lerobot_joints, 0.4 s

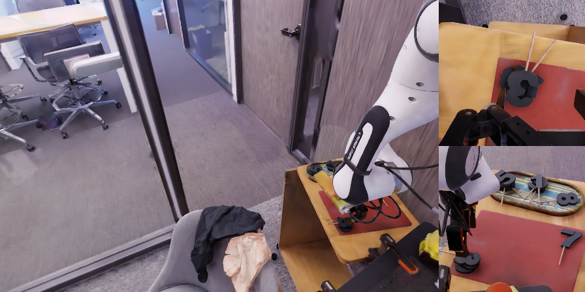R joints -17 31 -2 -149 -3 181 88, 379 -123 52, 0 0 -100, 97 -23 0, 78. Camera 64 439 839, 71 -31 -64, -47 -88 -10
{"j1.pos": -16.8, "j2.pos": 31.1, "j3.pos": -2.2, "j4.pos": -149.4, "j5.pos": -3.4, "j6.pos": 181.3, "j7.pos": 87.6, "grip.pos": 88}

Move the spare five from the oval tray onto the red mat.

{"j1.pos": -26.7, "j2.pos": 32.4, "j3.pos": 4.1, "j4.pos": -136.9, "j5.pos": -19.2, "j6.pos": 169.3, "j7.pos": 56.4, "grip.pos": 88}
